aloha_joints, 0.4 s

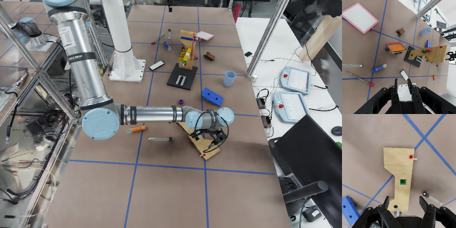R joints 73 -75 75 -87 152 61, 547 -621 108, -25 28 -93, -77 -63 2, 88. L joints -52 -83 -138 -116 -132 -81, 328 323 345, 9 -45 -89, 17 -87 46, 33. Camera 414 -1141 1008, -3 58 -82, 100 6 0
[-0.903, -1.441, -2.403, -2.031, -2.309, -1.406, 0.38, 1.283, -1.318, 1.309, -1.524, 2.647, 1.063, 1.00]

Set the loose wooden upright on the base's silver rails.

[-0.903, -1.441, -2.403, -2.031, -2.309, -1.406, 0.37, 1.247, -1.325, 1.263, -1.406, 2.656, 1.192, 1.00]
